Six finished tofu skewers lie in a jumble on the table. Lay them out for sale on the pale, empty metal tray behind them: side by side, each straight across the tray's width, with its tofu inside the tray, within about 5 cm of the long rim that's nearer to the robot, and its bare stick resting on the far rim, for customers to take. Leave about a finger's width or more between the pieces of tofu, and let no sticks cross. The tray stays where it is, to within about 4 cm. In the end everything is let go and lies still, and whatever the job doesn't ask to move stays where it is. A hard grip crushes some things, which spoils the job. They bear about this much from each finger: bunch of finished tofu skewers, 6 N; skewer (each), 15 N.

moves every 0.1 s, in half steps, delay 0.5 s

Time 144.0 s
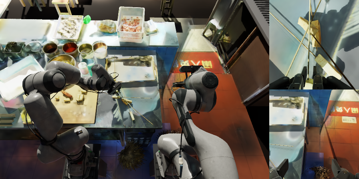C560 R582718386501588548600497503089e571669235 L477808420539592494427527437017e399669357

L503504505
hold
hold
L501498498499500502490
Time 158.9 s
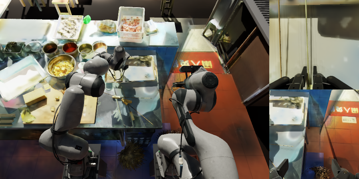C560 R582718386501588548600497503089e571669235 L480811480499598518600500505017e439692370

L505418397495492503500
L505448372493488504500
L500474387494488505500
L500484387497488503500
L498488389501486504500
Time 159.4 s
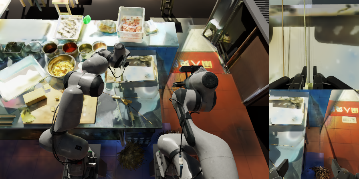C560 R582718386501588548600497503089e571669235 L481800483501598521600498505017e439688368

L497490382501486504500
L489488403503488505500
L490484401505488506500
L486482400505486506500
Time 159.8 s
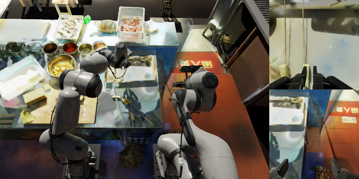C560 R582718386501588548600497503089e571669235 L485793471500598519600499506017e439676361

L489482390505486506500
L486482408505488506500
L489482405505488506500
L489482403507486506500
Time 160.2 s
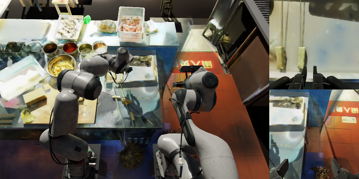C560 R582718386501588548600497503089e571669235 L489793459501598519600498509017e440670355

L492484393507486506500
L489484411505488506500
L490482407505488506500
L488482407507486504500
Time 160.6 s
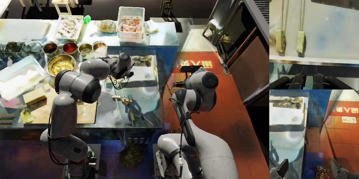C560 R582718386501588548600497503089e571669235 L491793447500598519599498513017e441664349

L491482397507486504500
L488484413505488504500
L489482411505488504500
L489482409506488502500
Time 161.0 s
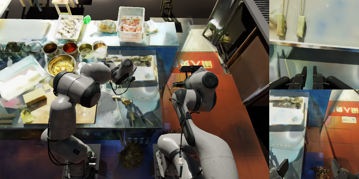C560 R582718386501588548600497503089e571669235 L494793435498598520599499516017e442659343

L492482400508486502500
L490484416506488502500
L490482414506488502500
L491482412506488502500
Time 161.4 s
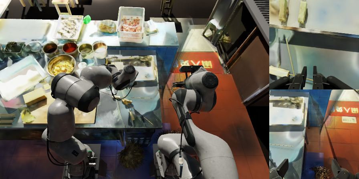C560 R582718386501588548600497503089e571669235 L496793423496598521598500520017e443655337

L494484402508486502500
L490484420506488502500
L492486416506488502500
L492488414506488502500
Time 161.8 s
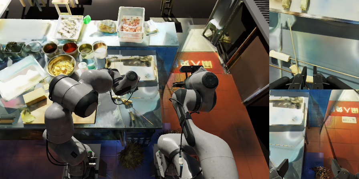C560 R582718386501588548600497503089e571669235 L499792411495598521597500523017e443652331

L493492404508486502500
L490492420506488502500
L489496424506488502500
L487500431506488502500
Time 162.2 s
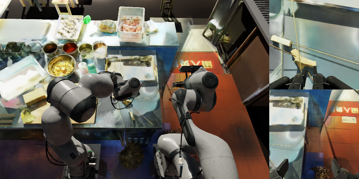C560 R582718386501588548600497503089e571669235 L501792400493597522597501526017e442650326

L488502436506490502500
L489502440506490502500
L490498451506492502500
L487498461504492499500
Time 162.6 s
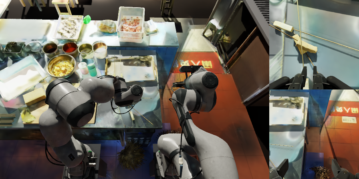C560 R582718386501588548600497503089e571669235 L504793388492597523596500529017e442648322

L484498468504492499500
L483498472504492499500
L487498473504494499500
L489498474504494499500
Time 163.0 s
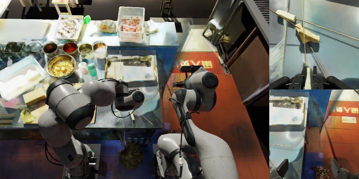C560 R582718386501588548600497503089e571669235 L505795380491597524595501532017e443648320

L491500472504494499500
L490500476504494499500
L489498480504494499500
L488496486504494499500
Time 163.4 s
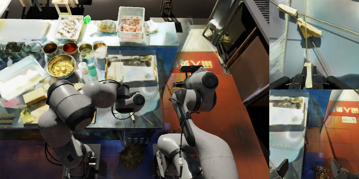C560 R582718386501588548600497503089e571669235 L505796376491597524594501533017e443648319

L486496490504496499500
L486496490504496499500
L486494490504496499500
L488494492
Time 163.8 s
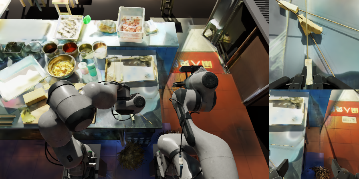C560 R582718386501588548600497503089e571669235 L505797374490597524594501534017e443648318

L491492495
L494490500
L495492503
L497496503
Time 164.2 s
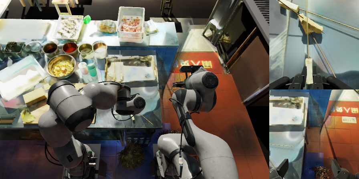C560 R582718386501588548600497503089e571669235 L505798373490596525594501534017e443647318

hold
hold
L502504501
L502504501
